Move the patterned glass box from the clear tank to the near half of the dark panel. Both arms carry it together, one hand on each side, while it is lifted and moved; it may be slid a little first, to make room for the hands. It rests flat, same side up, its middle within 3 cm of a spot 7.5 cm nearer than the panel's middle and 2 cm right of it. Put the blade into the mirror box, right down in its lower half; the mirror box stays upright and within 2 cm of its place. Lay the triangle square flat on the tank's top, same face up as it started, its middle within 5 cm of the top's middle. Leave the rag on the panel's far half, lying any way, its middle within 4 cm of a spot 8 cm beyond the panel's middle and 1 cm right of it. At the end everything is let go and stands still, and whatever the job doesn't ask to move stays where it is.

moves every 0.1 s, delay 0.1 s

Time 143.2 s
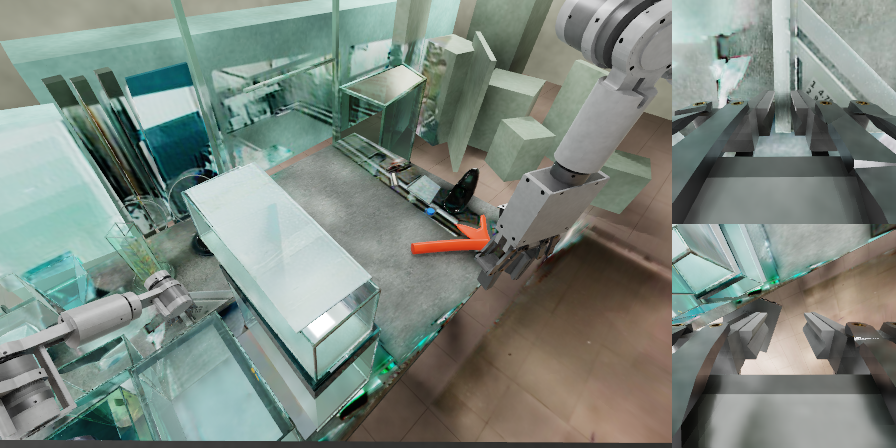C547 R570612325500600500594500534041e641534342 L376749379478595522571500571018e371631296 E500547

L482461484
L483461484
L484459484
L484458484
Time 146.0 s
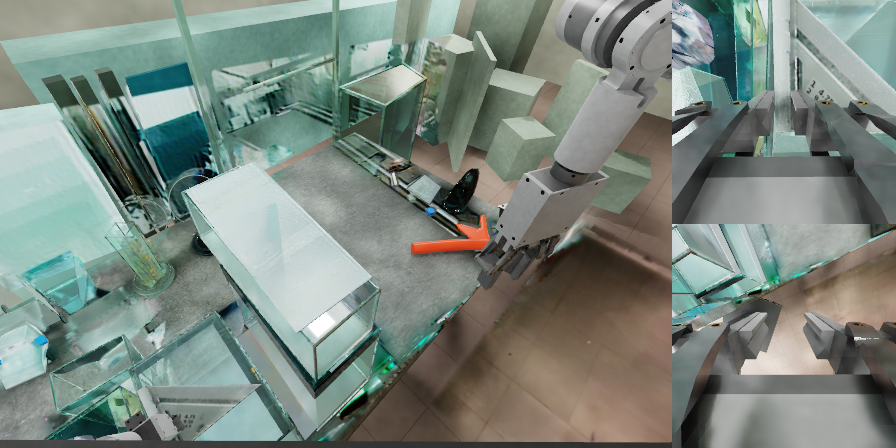C547 R570612325500600500594500534041e641534342 L416695284479595522574501567018e381632217 E500547

L500503499
hold
hold
hold
L500500500500500500533
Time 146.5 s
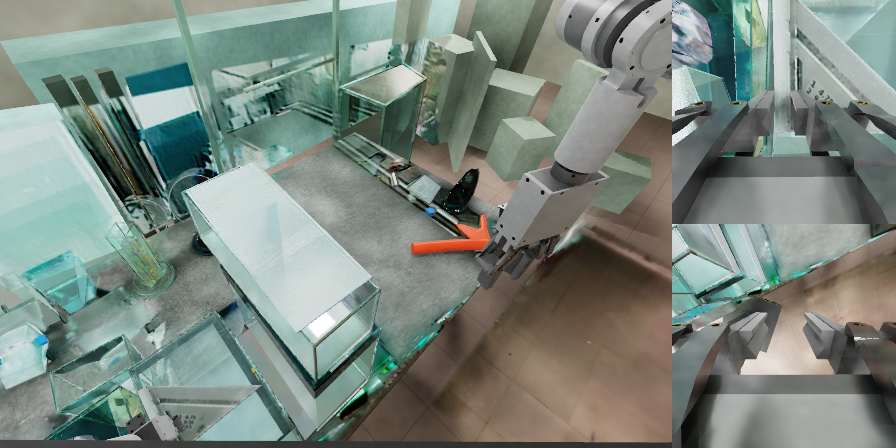C547 R570612325500600500594500534041e641534342 L416696284478595523574501567018e379632217 E500547

L500499500500500500533
L500498500500500500529
L500497500500500500510e496503508
L500490500494500497500e527496486
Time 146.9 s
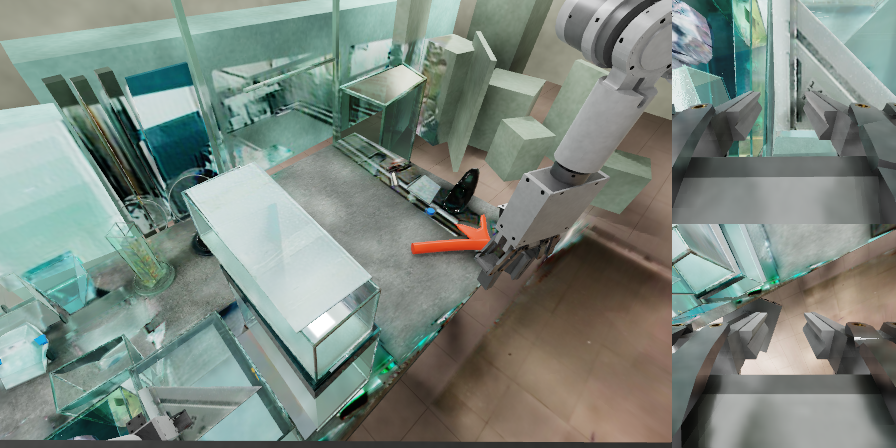C547 R570612325500600500594500534041e641534342 L416696284478595523574501567050e382632217 E500547

L499484501490500495500
L494479510484495494500e561489515
L493483511489498495500
L495480519490498491500
